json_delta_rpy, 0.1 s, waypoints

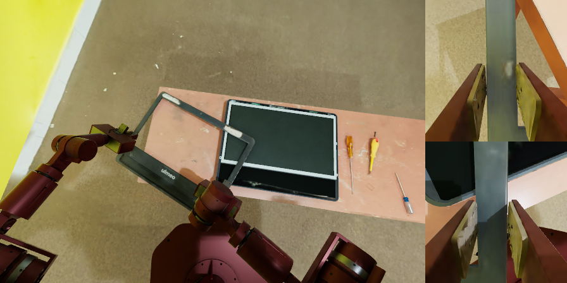R 424 -50 58, 26 -26 -93, -53 -85 9, 20. L 651 324 15, 37 -32 -87, -52 -85 9, 20. Base. Head 0 74. Camera 397 -1 817, 27 -1 -96, -1 -100 1

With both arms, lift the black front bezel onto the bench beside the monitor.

{"right": {"rotation": {"roll": 0.3, "pitch": 0.0, "yaw": -0.2}, "grip": 0.56}, "left": {"position": {"x": 0.9, "y": 0.8, "z": -0.2}, "rotation": {"roll": 0.2, "pitch": -0.2, "yaw": -0.5}, "grip": 0.56}, "head": {"pan": 0.0, "tilt": -0.1}}
